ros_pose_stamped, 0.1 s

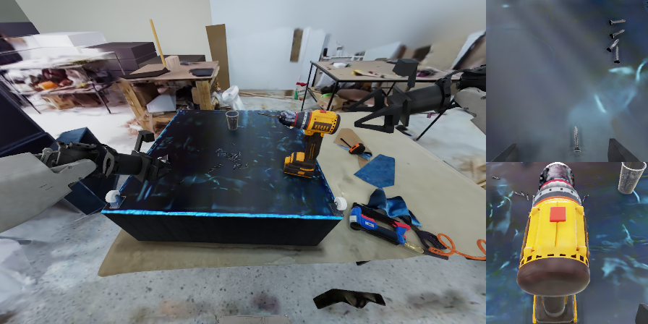R 551 -259 247, 31 84 -44, 94 -35 0, 89. L 518 322 82, 54 -50 -68, -58 -80 12, 54. Base. Head 0 43. Camera 157 62 450, 72 0 -69, -1 -100 -1
right_pose: {position: {x: 0.5509, y: -0.2589, z: 0.2472}, orientation: {x: -0.698, y: -0.484, z: -0.433, w: 0.302}}
right_gripper: {position: 0.0891}
left_pose: {position: {x: 0.5180, y: 0.3217, z: 0.0816}, orientation: {x: 0.878, y: -0.261, z: 0.361, w: 0.176}}
left_gripper: {position: 0.0542}
base: {forward: 0.0000, left: 0.0000, turn_left: 0.000}
head: {pan: 0.000, tilt: 0.756}

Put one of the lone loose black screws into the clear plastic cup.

right_pose: {position: {x: 0.5506, y: -0.2599, z: 0.2476}, orientation: {x: -0.698, y: -0.484, z: -0.433, w: 0.302}}
right_gripper: {position: 0.0896}
left_pose: {position: {x: 0.4989, y: 0.3301, z: 0.0750}, orientation: {x: 0.880, y: -0.288, z: 0.348, w: 0.146}}
left_gripper: {position: 0.0454}
